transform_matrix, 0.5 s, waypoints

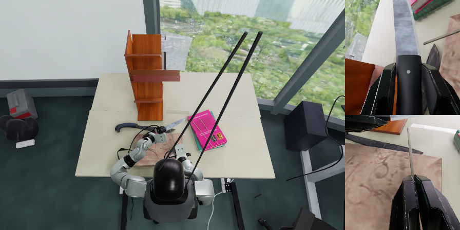R 260 -24 94, 87 29 -39, 31 -95 1, 3. L 350 52 116, 73 -57 -39, -61 -27 -74, 27. Camera -176 2 1170, 51 0 -86, 3 -100 2
right matrix: 0.371 0.315 0.874 0.260 0.131 -0.949 0.287 -0.024 0.920 0.008 -0.393 0.094; gripper: 0.003
left matrix: -0.312 -0.613 0.726 0.350 -0.778 -0.274 -0.565 0.052 0.545 -0.741 -0.391 0.116; gripper: 0.027

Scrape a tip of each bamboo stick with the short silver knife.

right matrix: 0.376 0.310 0.873 0.260 0.128 -0.951 0.282 -0.024 0.918 0.006 -0.397 0.093; gripper: 0.000
left matrix: -0.498 -0.663 0.559 0.297 -0.672 -0.113 -0.732 0.030 0.548 -0.740 -0.390 0.103; gripper: 0.000
